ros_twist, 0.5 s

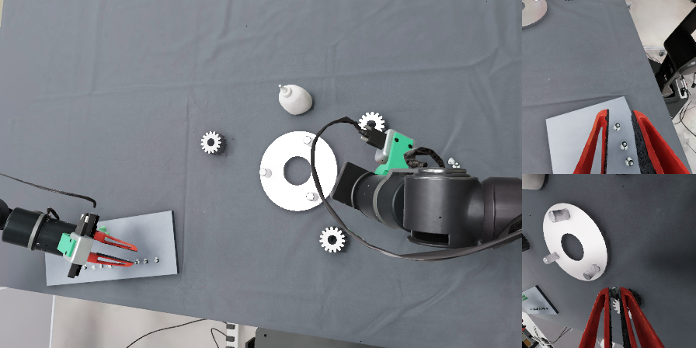R 319 -98 82, 10 47 -88, -37 -80 -47, 8. L 208 293 88, -27 -73 -62, -96 22 16, 20. Camera 298 -197 703, 8 36 -93, 3 -93 -36

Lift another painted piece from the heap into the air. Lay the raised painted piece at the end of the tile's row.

right_twist: {linear: {x: -0.101, y: 0.254, z: 0.045}, angular: {x: 1.05, y: -0.35, z: 0.51}}
right_gripper: {position: 0.000}
left_twist: {linear: {x: 0.066, y: -0.252, z: 0.055}, angular: {x: -0.89, y: -0.15, z: 0.39}}
left_gripper: {position: 0.020}
